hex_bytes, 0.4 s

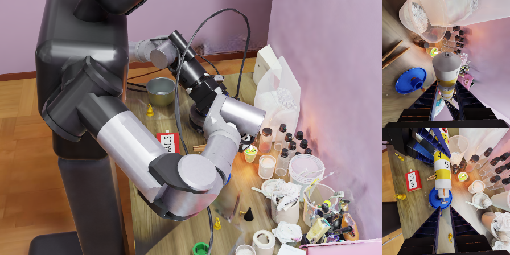R 99 945 943, -2 84 53, 98 11 -14, 25. L 119 941 1069, 68 60 -42, 61 -78 -14, 40. Camera 1110, 0 67 74, 100 0 0

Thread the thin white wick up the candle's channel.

7FE80C7F97E8800810F36800800800800800800FFF
